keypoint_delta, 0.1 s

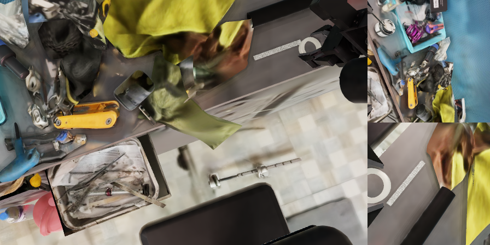R 278 817 295, -36 91 21, 51 0 86, 48. L -375 649 -110, 1 58 81, 100 2 -3, 107. Camera 899, 0 99 16, 100 0 0

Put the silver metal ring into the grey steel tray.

R477500479514497536466496461
